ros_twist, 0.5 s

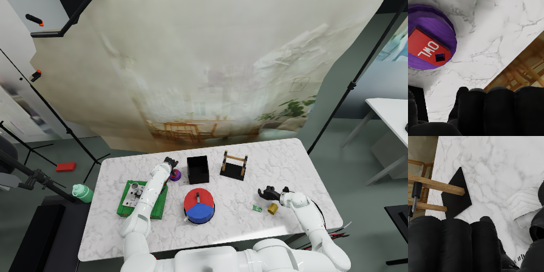R 425 -433 83, 57 -18 -80, -31 -95 0, 69, tips -19 -97 207, -14 -182 206, -9 -122 125, 3 -126 100, 12 -120 79. L 641 191 89, 0 0 -100, 100 -8 0, 77, tips -52 90 221, -42 185 206, -22 124 120, -8 125 110, 5 126 101. Camera -46 -7 1296, 62 -4 -78, -10 -99 -3

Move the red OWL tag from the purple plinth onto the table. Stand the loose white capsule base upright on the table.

right_twist: {linear: {x: -0.003, y: 0.017, z: -0.041}, angular: {x: -0.01, y: 0.01, z: -0.03}}
right_gripper: {position: 0.068}
right_thumb: {thumb_x: 0.000, thumb_y: 0.000, thumb_z: 0.000}
right_index: {index_x: 0.000, index_y: 0.000, index_z: 0.000}
right_middle: {middle_x: 0.000, middle_y: 0.000, middle_z: 0.000}
right_ring: {ring_x: 0.000, ring_y: 0.000, ring_z: 0.000}
right_little: {little_x: 0.000, little_y: 0.000, little_z: 0.000}
left_twist: {linear: {x: -0.005, y: -0.005, z: -0.054}, angular: {x: 0.00, y: -0.02, z: -0.01}}
left_gripper: {position: 0.076}
left_thumb: {thumb_x: 0.000, thumb_y: 0.000, thumb_z: 0.000}
left_index: {index_x: 0.000, index_y: 0.000, index_z: 0.000}
left_middle: {middle_x: 0.000, middle_y: 0.000, middle_z: 0.000}
left_ring: {ring_x: 0.000, ring_y: 0.000, ring_z: 0.000}
left_little: {little_x: 0.000, little_y: 0.000, little_z: 0.000}
